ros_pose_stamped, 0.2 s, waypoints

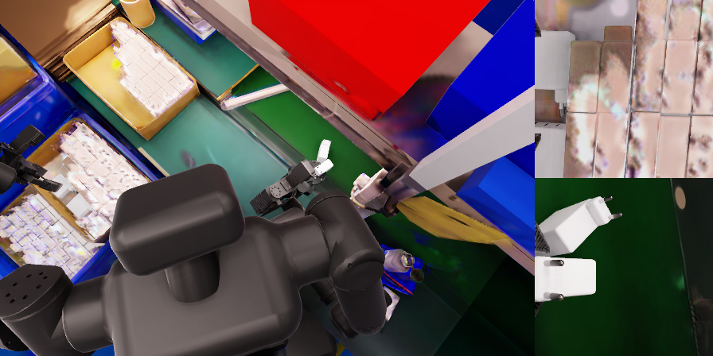R 229 -331 66, 32 -76 -57, -94 -34 -7, 26. L 424 498 48, -2 -9 -100, -80 -60 7, 75. Camera 2 -98 1056, 24 -7 -97, -26 -97 0
right_pose: {position: {x: 0.2293, y: -0.3308, z: 0.0665}, orientation: {x: 0.716, y: -0.520, z: 0.398, w: 0.242}}
right_gripper: {position: 0.0264}
left_pose: {position: {x: 0.4236, y: 0.4979, z: 0.0477}, orientation: {x: 0.894, y: -0.445, z: 0.012, w: 0.046}}
left_gripper: {position: 0.0749}

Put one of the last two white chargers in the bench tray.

right_pose: {position: {x: 0.2446, y: -0.2817, z: 0.0689}, orientation: {x: 0.749, y: -0.453, z: 0.445, w: 0.193}}
right_gripper: {position: 0.0143}
left_pose: {position: {x: 0.4240, y: 0.4329, z: 0.0665}, orientation: {x: 0.900, y: -0.415, z: 0.043, w: 0.123}}
left_gripper: {position: 0.0884}
